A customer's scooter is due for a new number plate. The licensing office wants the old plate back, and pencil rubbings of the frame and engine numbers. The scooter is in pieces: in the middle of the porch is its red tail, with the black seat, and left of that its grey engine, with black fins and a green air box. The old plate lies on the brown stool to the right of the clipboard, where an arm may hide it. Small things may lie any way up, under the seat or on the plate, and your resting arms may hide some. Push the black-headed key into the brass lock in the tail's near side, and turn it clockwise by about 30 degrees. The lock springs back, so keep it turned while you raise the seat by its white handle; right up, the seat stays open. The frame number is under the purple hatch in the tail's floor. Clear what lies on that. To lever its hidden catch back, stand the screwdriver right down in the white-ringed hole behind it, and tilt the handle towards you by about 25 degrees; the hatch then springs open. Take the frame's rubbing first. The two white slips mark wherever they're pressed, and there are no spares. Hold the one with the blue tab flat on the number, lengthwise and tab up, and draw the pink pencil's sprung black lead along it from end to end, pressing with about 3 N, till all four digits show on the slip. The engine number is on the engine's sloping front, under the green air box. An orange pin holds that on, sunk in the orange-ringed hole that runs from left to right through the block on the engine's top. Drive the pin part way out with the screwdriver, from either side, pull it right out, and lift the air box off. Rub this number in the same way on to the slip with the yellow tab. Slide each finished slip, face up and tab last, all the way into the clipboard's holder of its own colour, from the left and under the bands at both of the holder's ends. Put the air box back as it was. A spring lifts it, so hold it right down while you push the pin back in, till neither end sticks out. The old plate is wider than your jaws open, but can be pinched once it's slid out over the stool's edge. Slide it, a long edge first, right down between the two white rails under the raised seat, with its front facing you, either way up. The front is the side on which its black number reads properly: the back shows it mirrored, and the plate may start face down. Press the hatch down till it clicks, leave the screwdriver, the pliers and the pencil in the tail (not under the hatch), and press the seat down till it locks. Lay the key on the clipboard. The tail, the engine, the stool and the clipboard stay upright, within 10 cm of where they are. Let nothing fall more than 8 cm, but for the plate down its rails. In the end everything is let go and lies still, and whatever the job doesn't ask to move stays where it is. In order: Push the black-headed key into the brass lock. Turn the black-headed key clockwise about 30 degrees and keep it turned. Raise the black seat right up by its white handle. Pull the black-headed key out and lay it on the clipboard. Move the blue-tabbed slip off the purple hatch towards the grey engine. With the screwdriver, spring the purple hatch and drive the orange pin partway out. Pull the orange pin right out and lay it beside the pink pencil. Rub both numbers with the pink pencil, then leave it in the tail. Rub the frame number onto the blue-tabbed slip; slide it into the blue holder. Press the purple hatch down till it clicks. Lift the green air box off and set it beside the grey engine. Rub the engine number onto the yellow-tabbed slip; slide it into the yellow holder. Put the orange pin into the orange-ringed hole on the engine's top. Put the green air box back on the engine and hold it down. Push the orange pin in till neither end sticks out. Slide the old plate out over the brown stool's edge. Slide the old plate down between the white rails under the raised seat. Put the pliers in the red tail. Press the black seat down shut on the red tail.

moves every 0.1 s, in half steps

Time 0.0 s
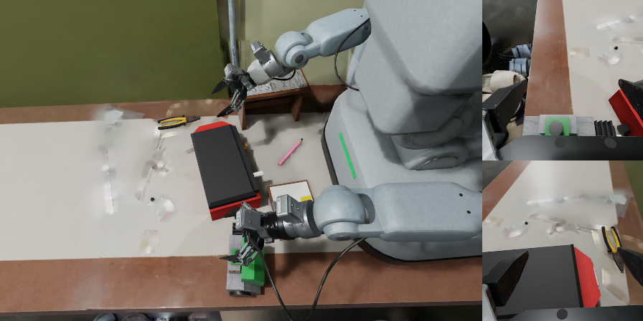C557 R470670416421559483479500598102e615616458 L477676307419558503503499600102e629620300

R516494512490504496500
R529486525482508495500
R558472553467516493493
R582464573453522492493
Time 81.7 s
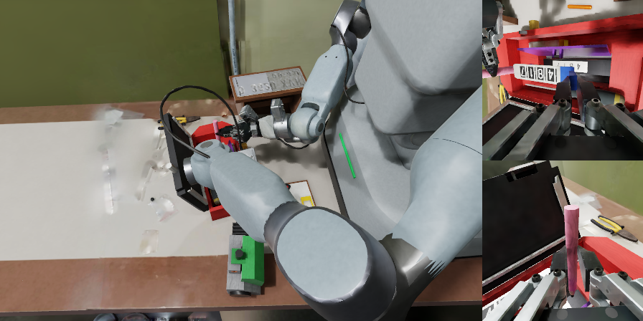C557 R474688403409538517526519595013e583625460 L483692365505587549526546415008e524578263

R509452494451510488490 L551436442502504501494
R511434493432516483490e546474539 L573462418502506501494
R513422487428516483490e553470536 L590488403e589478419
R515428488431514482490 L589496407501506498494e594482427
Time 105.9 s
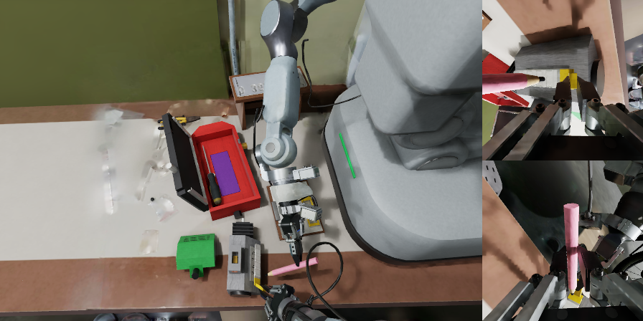C557 R529690295513549413447430453014e525615439 L503713284459579546460530414008e571570234

R493506500 L488512500499498502493
R487512499 L486514496
R472522496503500499490 L490512496
R461528494 L492508495
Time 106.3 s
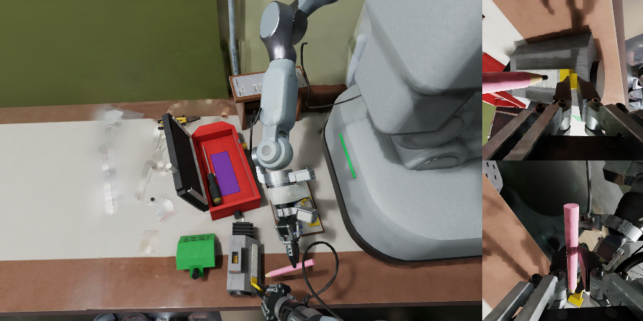C557 R526693294514549414447430452014e525615437 L500715284459579546460530413008e569572235

R459526498 L496504495
R467524500 L498502496
R480514502 L499500494
R486508500 L498500496
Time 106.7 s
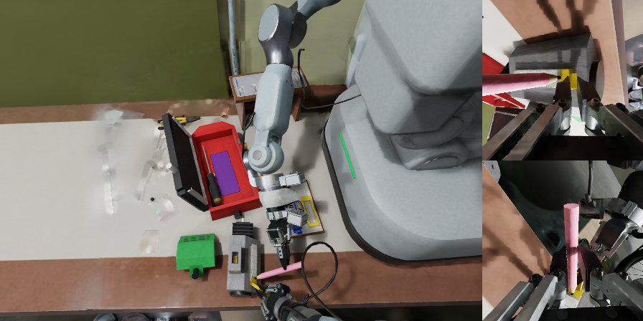C557 R522697294514549414447430452014e524616434 L500715284459579546460530413008e569573235

R490504505 L498500496
R490504512e510504511 L498500496
R491502525e511504524 L498500496
R494502536 L498500496
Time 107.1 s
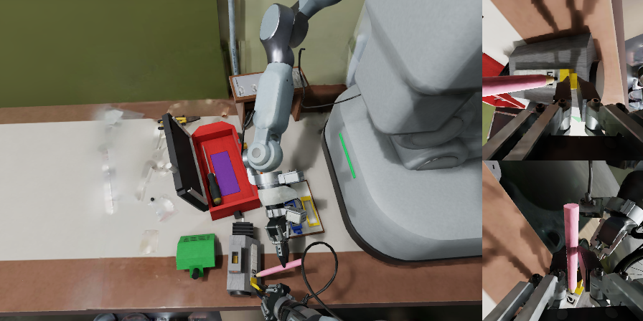C557 R521697296514549414447430452014e526616435 L500715284459579546460530413008e569573235

R496504540 L498500496
R496504540 L498500496
R497504538
R496504540
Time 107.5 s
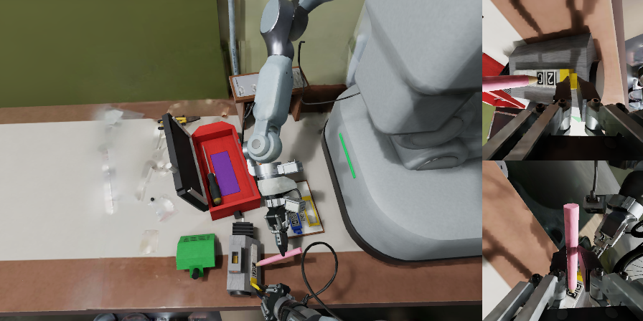C557 R521697304514549414447430452014e526615443 L500715284459579546460530413008e569573235

R498504541
R498504541
R497506538
R497504538
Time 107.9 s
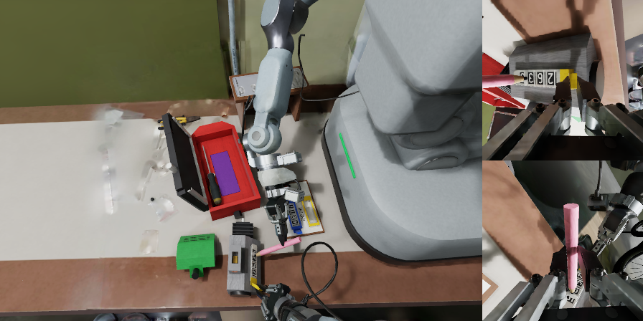C557 R521697311514549414447430452013e527613448 L500715284459579546460530413008e569573235

R497504531
R497506524
R506498513
R511492512
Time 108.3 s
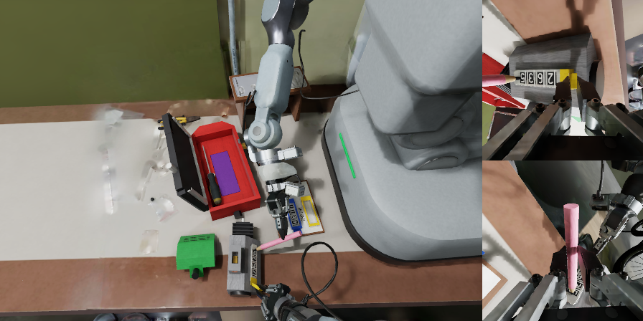C557 R522696314513549414447430452013e528612452 L500715284459579546460530413008e569573235

R524480518
R540470523
R539474520
R530480516e517498525
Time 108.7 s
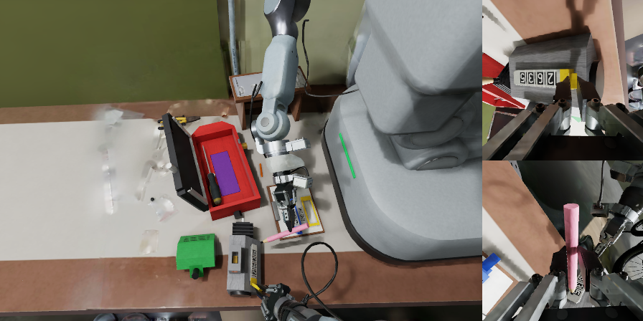C557 R527692319513550414447430452013e529610458 L500715284459579546460530413008e569573235

R514490509e512502515
R506496502
hold
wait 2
R491490511501494510490
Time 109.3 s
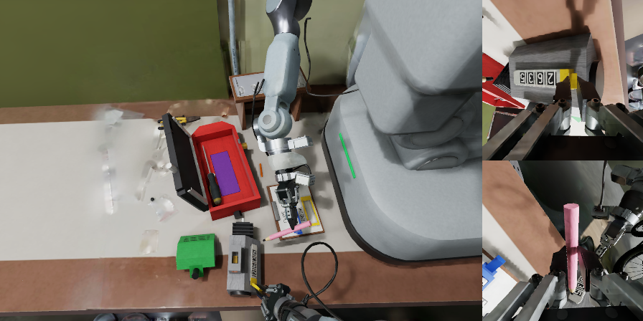C557 R529691320513550414448430451013e530609460 L500715284459579546460530413008e569572235

R480484520502486523490
R456474543504474543490 L511490498
R444468559503464559490 L523482498
R434468567503460563490 L561468486512486489493
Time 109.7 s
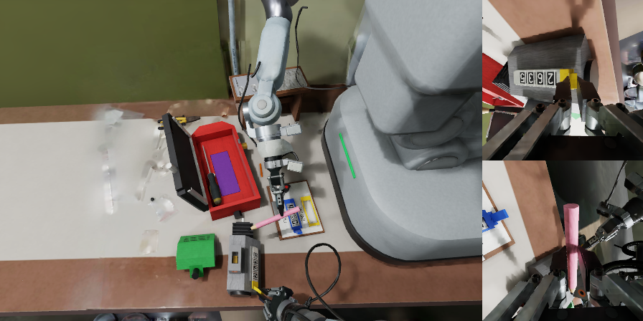C557 R519687330512557418487420442013e524600466 L503712282458579545463531412008e572570234

R437472567504456561490 L591460475526474478493
R436482568505452560490 L626484480525482461493
R434490567505450560490 L640508503524494451493
R435500570507450556490e473448513 L628524541511502448493
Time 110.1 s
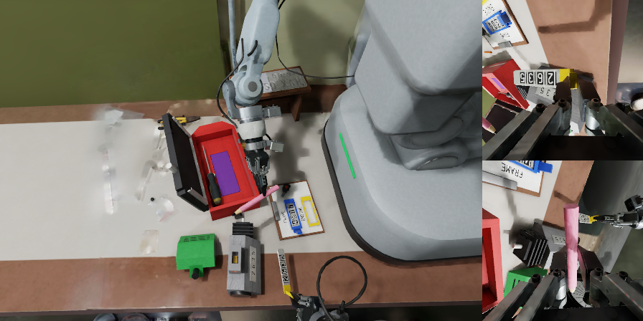C557 R507684343514565425544428446013e517588470 L527711279476581553486551415008e577564232

R432510573509448553490e472448506 L624540555496510443493
R430518574510446551490 L612536589497508441493
R427524575513446551490 L605536597495502440493
R429532571517444548490 L596540584495498447493e467560522
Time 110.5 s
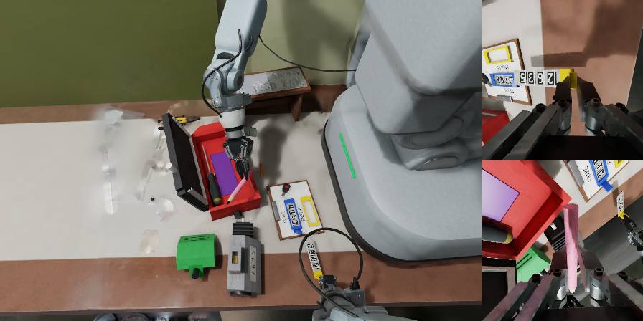C557 R494688358515576437585458470013e510578469 L550721292514586548506548412008e572570234

R430538569521442546490 L578540575497496456493e466566528
R429546571524442544490 L545534545499498476494
R430552574528442541490 L515526521
R434562572531444536490 L510514504
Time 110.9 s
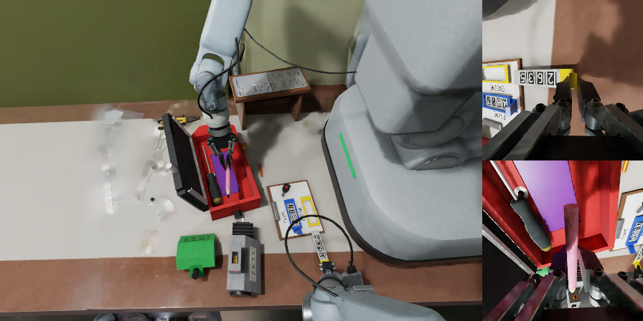C557 R481698372512590459599490508013e502571460 L557728300525584547514545412008e567579238

R436568568532448535490 L510502506
R461568544520472520490 L509498508
R484568518508492505490 L509498508
R495558511 L509498508e485494502
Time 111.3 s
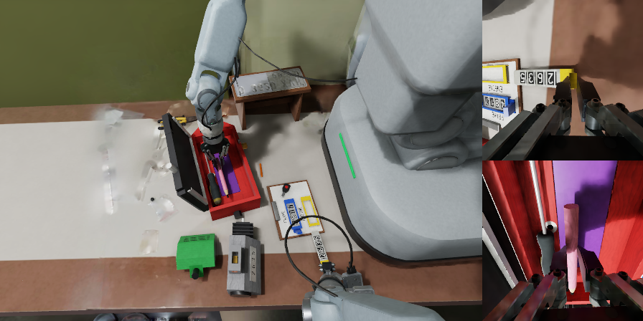C557 R475711379508596472597500526013e498572450 L557728299525584547514545412008e566579238

R497546508 L511496509e483494501
R494528506 L509496508
R497516505 L508496510
R495506504 L508496510
